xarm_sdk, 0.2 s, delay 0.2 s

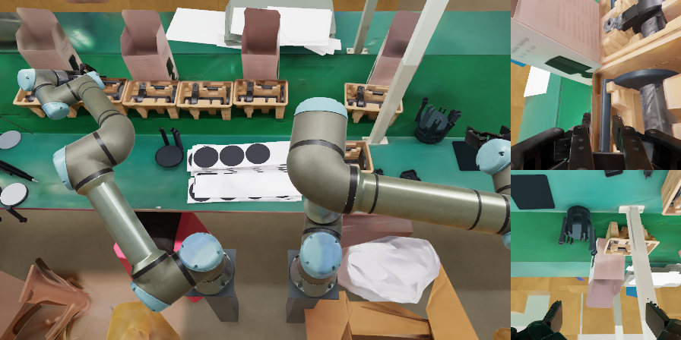R 290 -606 424, 85 1 -53, -1 100 -1, 88. L 762 685 129, 62 -46 -63, -71 1 -71, 26. Camera -328 -13 1217, 52 3 -86, 3 -100 -2
right.set_servo_cartesian([289.8, -605.7, 424.3, -179.2, 58.1, -178.6])
right.set_gripper_position(850)
left.set_servo_cartesian([762.0, 685.0, 129.1, -131.8, -18.8, -110.3])
left.set_gripper_position(256)

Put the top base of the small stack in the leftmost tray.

left.set_servo_cartesian([729.6, 685.2, 168.1, -131.9, -18.9, -106.6])
